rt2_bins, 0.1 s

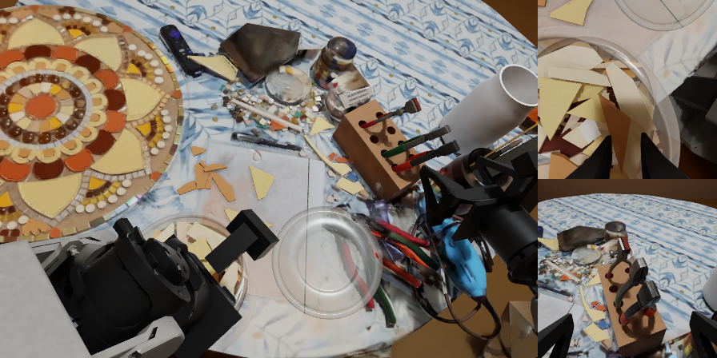R 437 -236 183, 93 1 -37, 1 -100 -2, 89. L 340 126 146, 6 -31 -95, -88 -47 10, 22. Camera 278 165 629, 36 -28 -89, -23 -95 20

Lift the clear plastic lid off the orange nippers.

0 121 132 125 115 127 135 28 135 129 131 125 118 120 193
